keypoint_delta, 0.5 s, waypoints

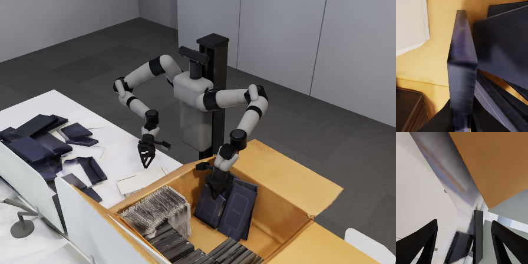R -238 1161 1448, -7 49 -87, -3 -87 -49, 58. L 68 1102 1173, -14 98 -11, 69 18 70, 13. Base. Camera 1263, 0 56 83, 100 0 0

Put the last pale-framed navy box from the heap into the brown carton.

R500499500499504502501496497 L499503499496500499502502505 B500500500
